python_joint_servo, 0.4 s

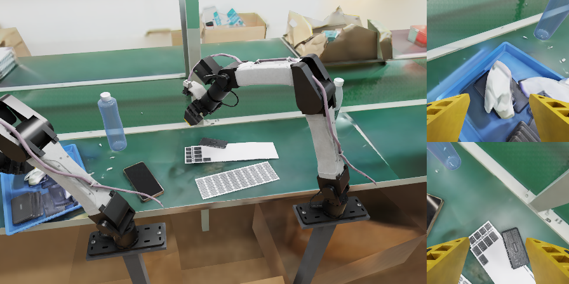R joints 43 114 95 -37 -3 -2, 373 56 143, 38 42 -82, 72 -70 -3, 73. L joints 66 125 99 -69 50 95, 281 617 107, 68 -36 -64, -45 -89 2, 77. Camera -497 141 754, 76 -12 -64, -16 -99 0
right.servo_j([0.742, 1.994, 1.659, -0.639, -0.045, -0.028])
right.gripper.move(0.073)
left.servo_j([1.151, 2.179, 1.728, -1.202, 0.876, 1.650])
left.gripper.move(0.077)

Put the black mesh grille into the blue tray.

right.servo_j([0.567, 1.881, 1.349, -0.430, -0.354, -0.304])
right.gripper.move(0.074)
